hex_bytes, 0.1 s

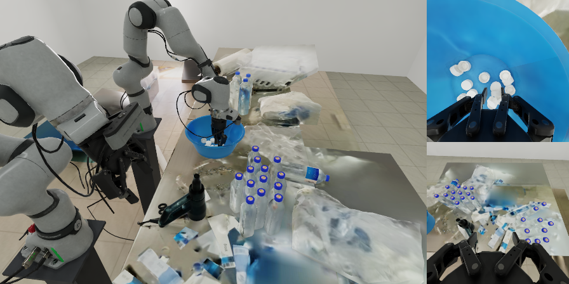R -159 419 398, 48 88 -7, -13 -1 -99, 90. L 24 773 1034, -2 100 0, 41 1 -91, 39. Camera 816, 0 59 81, 100 0 0

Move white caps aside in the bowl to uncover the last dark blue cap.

8008008008008008000007F97FC803800800800912
